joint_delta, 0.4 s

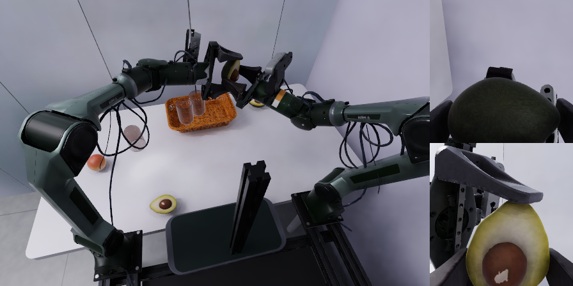R joints 23 72 -27 -28 -52 18, 305 -94 358, 72 68 14, 69 -73 4, 64. L joints -32 99 -80 -87 50 11, 305 -93 368, 8 -98 -18, 2 -18 98, 90. Camera -202 70 727, 60 -13 -79, -22 -98 0

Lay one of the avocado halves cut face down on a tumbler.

R500500500500500500497 L500500500500500500494
